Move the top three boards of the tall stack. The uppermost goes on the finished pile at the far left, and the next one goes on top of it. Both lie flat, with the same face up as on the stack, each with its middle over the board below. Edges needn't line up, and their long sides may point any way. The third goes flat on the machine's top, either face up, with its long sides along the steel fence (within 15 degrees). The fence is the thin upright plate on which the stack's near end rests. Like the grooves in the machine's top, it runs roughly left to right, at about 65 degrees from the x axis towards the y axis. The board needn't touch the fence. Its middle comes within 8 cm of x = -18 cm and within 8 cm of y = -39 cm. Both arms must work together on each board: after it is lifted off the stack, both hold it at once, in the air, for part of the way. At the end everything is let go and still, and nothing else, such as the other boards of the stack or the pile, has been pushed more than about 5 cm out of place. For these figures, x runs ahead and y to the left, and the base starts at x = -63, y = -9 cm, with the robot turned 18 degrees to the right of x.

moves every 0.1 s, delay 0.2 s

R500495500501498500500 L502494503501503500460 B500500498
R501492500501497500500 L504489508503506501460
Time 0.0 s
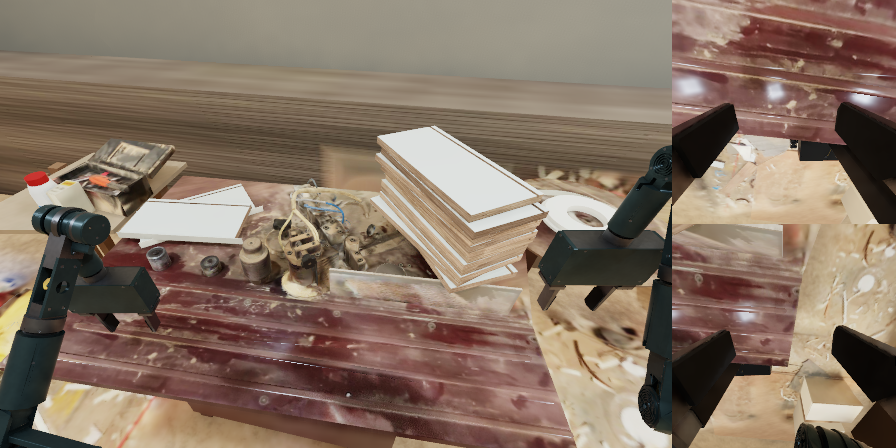C539 R608623340501600500600499500080e619620295 L397648345502600502600498500080e392633281 E500539

R500488501501495501500 L505483512505509502460
R499485501501493501500 L506479513505511502460
R497478501503492501500 L508473518507515502473
R495473502503490501500e509482513 L511467523508518503492
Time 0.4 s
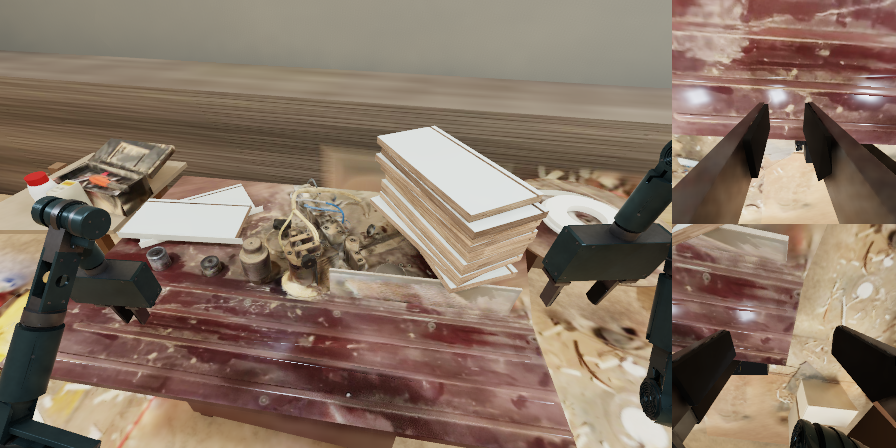C539 R608618340500600503600500507080e620617297 L399643348501600506599500490017e391630284 E500539

R490467504504487501500e507477517 L514459529511522504500e498480526
R486463504505486501500 L516454534513527505500e497476528
R477458506505485502500 L519449539514531505500
R470457507505483503500 L521446543516535506500
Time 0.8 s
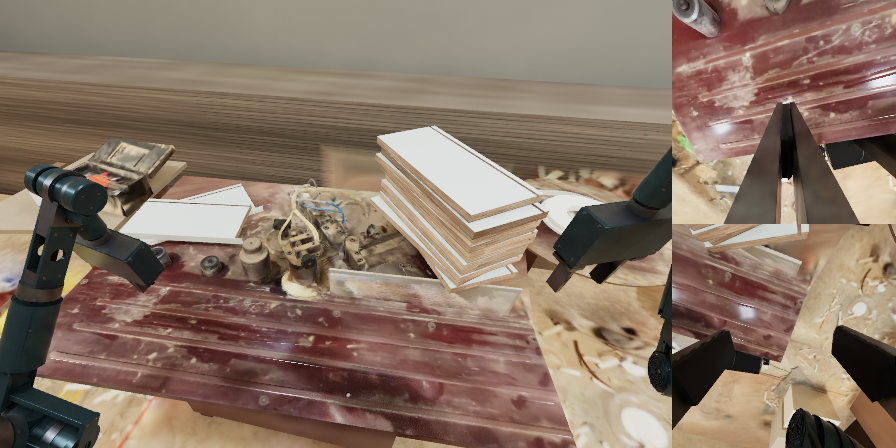C539 R604605341497600508597501524080e621609303 L404628359500598520591508460000e389623294 E500539

R460459509506483503500 L523446547518537506500
R453461510506484502500e477466521 L523447548518539507500
R447469510505484502500e476470517 L523451548519539507500
R445476511504485501500 L524455548519539506500
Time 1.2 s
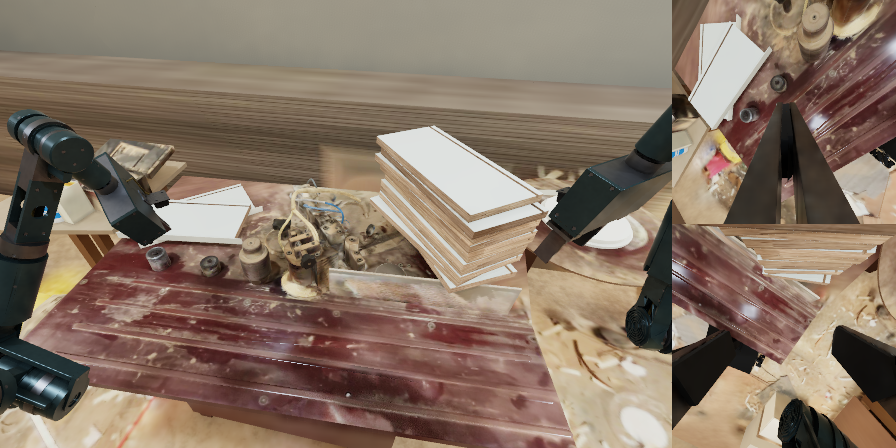C539 R589588344490599514588502548080e612596313 L415605378510590542555530422000e383609305 E500539

R445483510503488501500 L522463544517537507500
R446489509503490501500 L520468542516534506500
R451494509503492501500 L519475538514531505500
R456498508501494501500 L516479534512527505500
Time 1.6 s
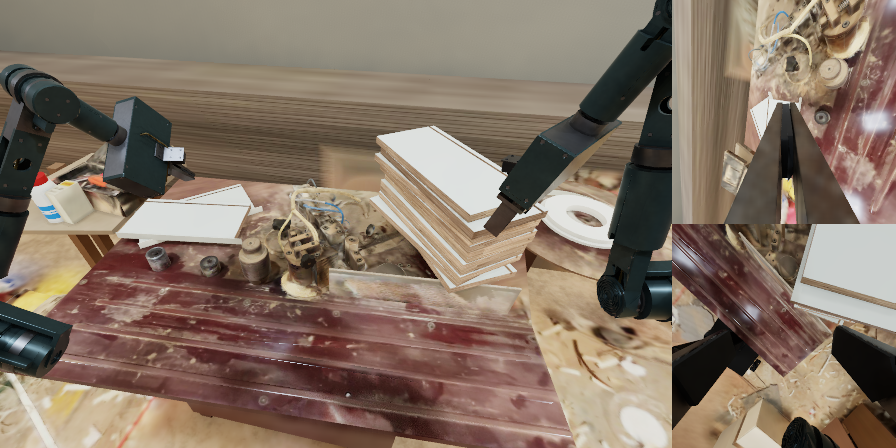C539 R566578349485597518576500565080e600586318 L426587399531578554500557418000e377596312 E500539

R463501506500496500500 L514485528510523504500
R469503505501497500500 L511489524509519503500
R477503504 L508493519507515502500
R483503503 L507494514505511502500
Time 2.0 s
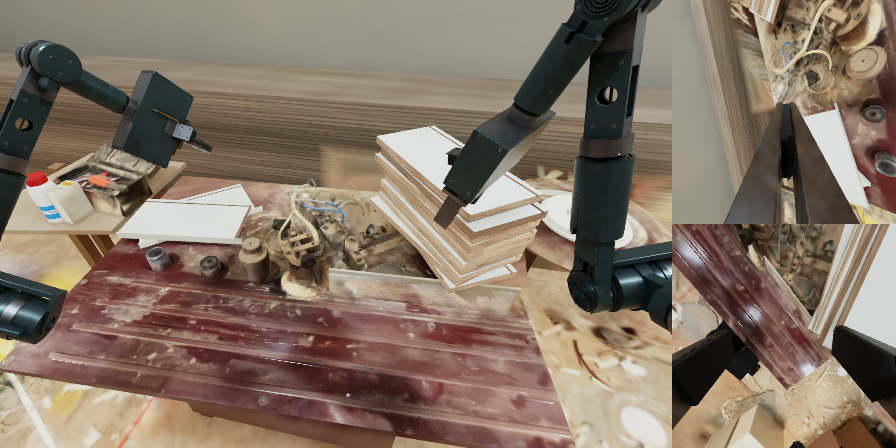C539 R548577352482597519570499571080e590583319 L432579412547572551465569436000e377586316 E500539

R487503502 L505495511504509501500
R489502502 L504496508503507501500
R494502502 L502498504501503501500e507497503
Re504499501 Le505501501
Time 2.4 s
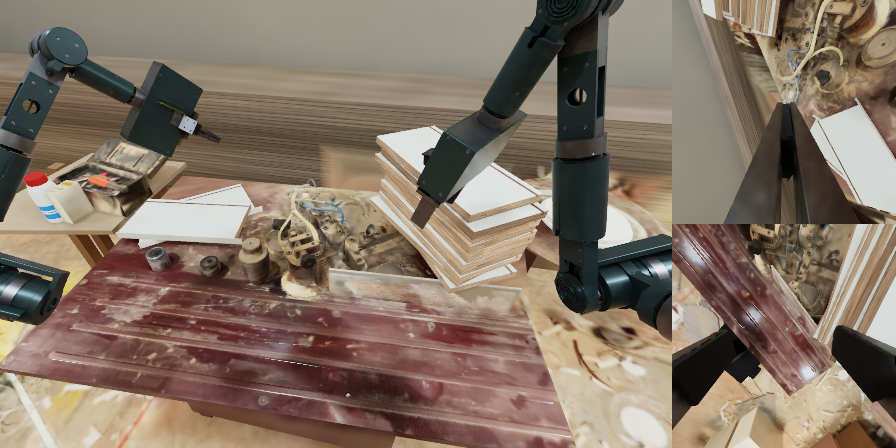C539 R540578353482596519570499572080e586583318 L435577418554569548453572449000e379580318 E500539

Re505499501
hold
hold
hold
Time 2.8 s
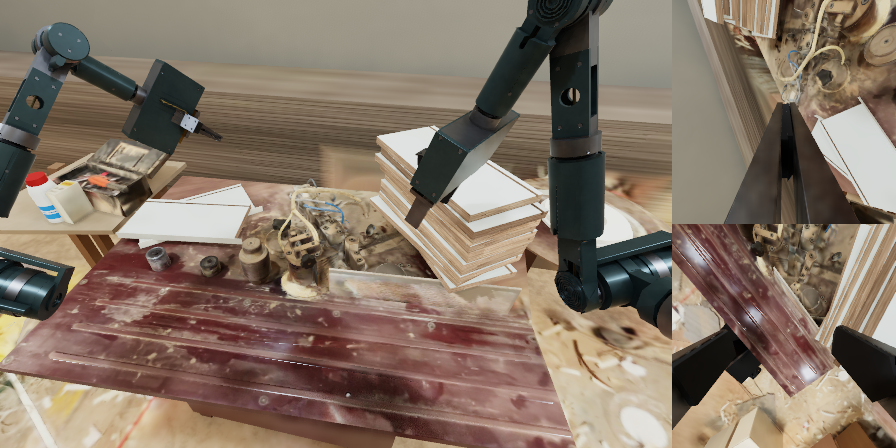C539 R539578353481596519569499572080e585582319 L436577419555569547452572450000e380579319 E500539

hold
R498499501500499500500e502497501
R490496502501497499500e507489504
R482495502502495497500e512479507
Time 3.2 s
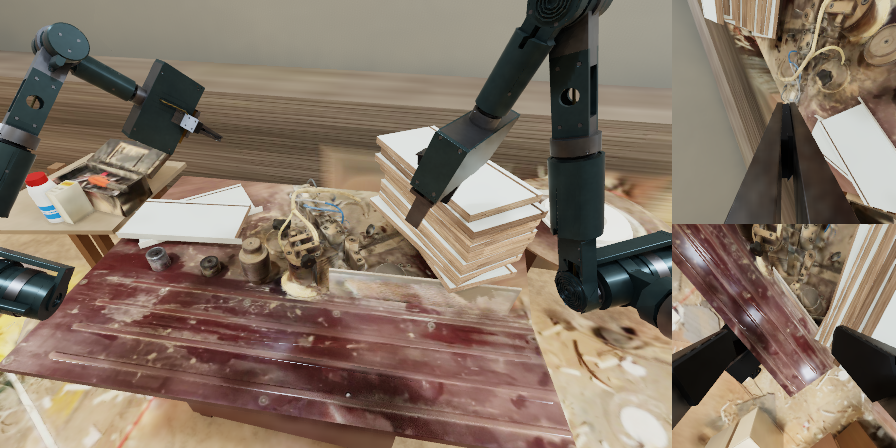C539 R538578353482596519569499572080e586581319 L436577419555569547452572450000e380579319 E500539

R479497501501495496500e516471508
R480498501500497496500e520464508
R486501502498500496500e522461506
R492503504497503497500e521461504
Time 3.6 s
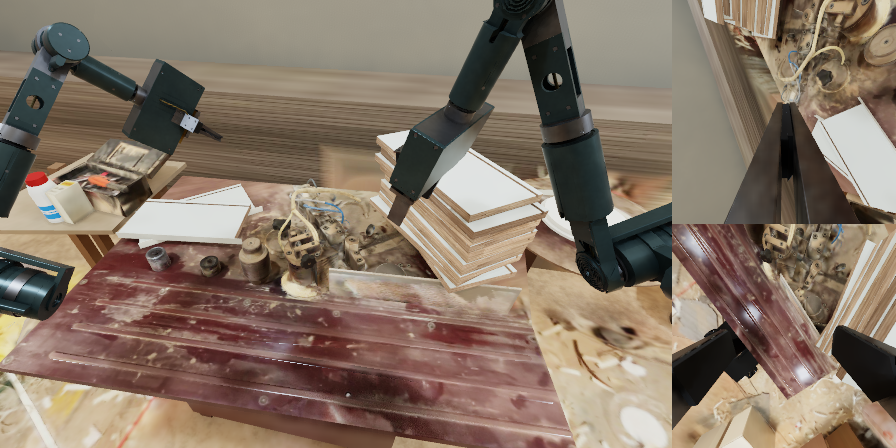C539 R530577354483597518564497577080e591572321 L436577419555569547452572450000e380579319 E500539

R497503505496505498500e519465502
R501502505496505498500e515472500
R503500503497504499500e509483499
R502500502e504493500
